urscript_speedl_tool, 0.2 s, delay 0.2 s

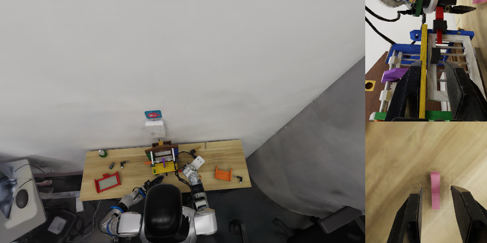R 88 1181 242, 24 94 25, 71 0 -70, 26. L -92 1092 176, 78 0 62, 0 100 0, 21. Camera 1205, 2 90 43, 100 -2 0

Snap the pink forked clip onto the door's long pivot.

speedl(in_tool([-0.001, 0.003, 0.000, 0.01, 0.00, -0.01]), a=5) # right
rq_move(185) # right
speedl(in_tool([0.000, 0.000, 0.000, 0.00, 0.00, 0.00]), a=5) # left
rq_move(186) # left
